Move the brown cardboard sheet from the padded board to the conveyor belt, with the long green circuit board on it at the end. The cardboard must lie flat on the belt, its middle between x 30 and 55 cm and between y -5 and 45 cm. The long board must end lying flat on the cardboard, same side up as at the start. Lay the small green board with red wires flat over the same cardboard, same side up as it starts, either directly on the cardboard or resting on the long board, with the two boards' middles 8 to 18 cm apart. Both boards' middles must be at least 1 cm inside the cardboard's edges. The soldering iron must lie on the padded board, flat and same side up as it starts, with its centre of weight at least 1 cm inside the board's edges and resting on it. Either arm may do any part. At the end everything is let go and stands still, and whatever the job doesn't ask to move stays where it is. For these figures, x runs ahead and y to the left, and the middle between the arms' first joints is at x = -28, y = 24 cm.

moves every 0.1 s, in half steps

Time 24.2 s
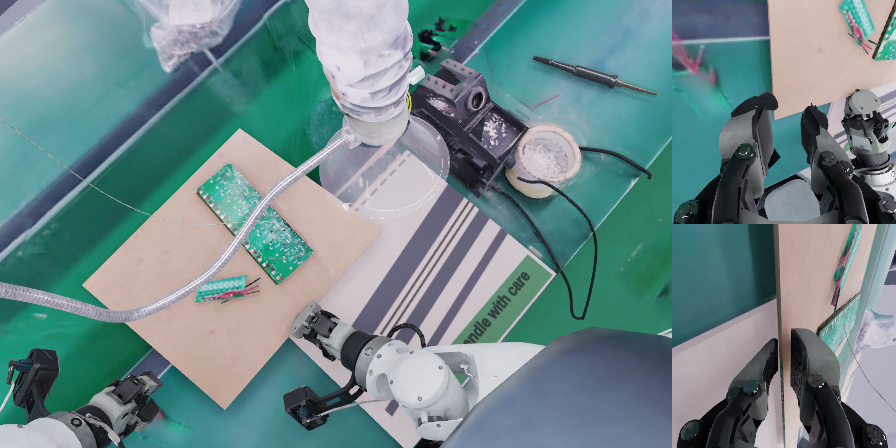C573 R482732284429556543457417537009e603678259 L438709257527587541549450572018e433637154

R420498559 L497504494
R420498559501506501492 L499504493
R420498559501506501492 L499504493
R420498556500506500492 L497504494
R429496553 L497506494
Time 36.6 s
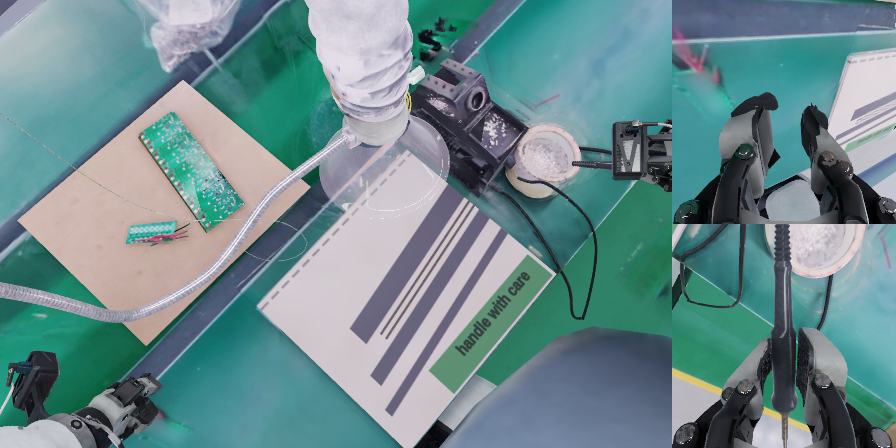C573 R602700331470594518501482598019e593568312 L438709256527587541549451572018e433637154

R444514381499468501490e497492494
R423542402497466503490
R410566420496464501490
R393570432497466503490
R384564440497470503490
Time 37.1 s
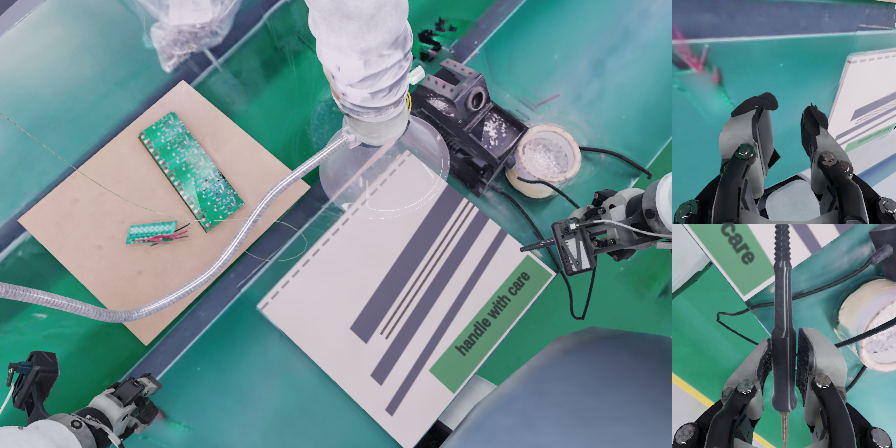C573 R582713310467594508471482594019e594575316 L438709256527587541549451572018e433637154

R373550446497476503490
R366538453499480504490
R359522457497486506490
R359512460496490504490
R366514467499492504490e531586517
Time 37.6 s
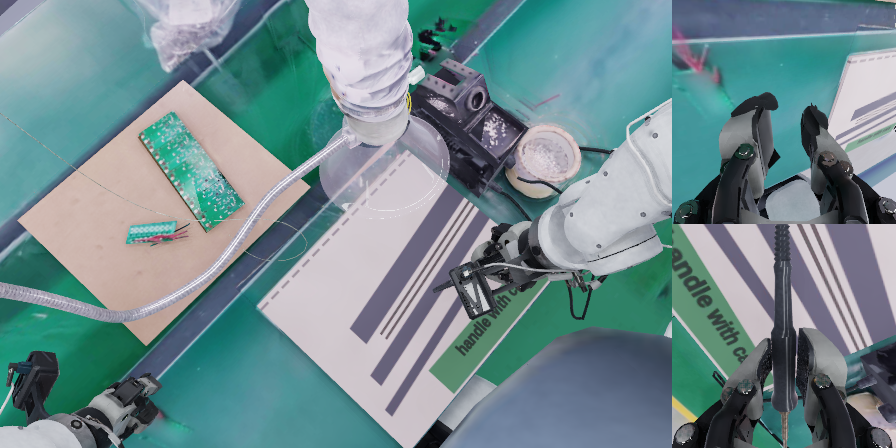C573 R550721300467594502457483589019e596590322 L438709256527587541549451572018e433637154

R374522470499494504490e523604520
R404536480
R434548484
R468550487
R482542490
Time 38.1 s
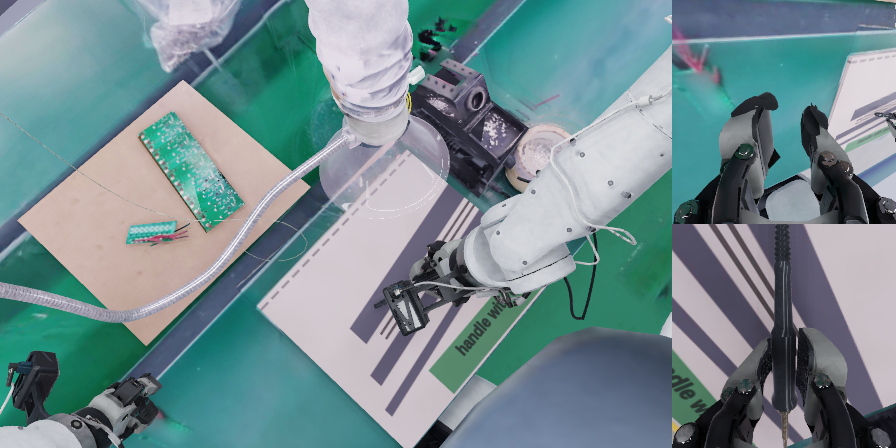C573 R532731297465594501456483588019e591608326 L438709256527587541549451572018e433637154

R493524496
R497506497
hold
hold
R497498500500500500516
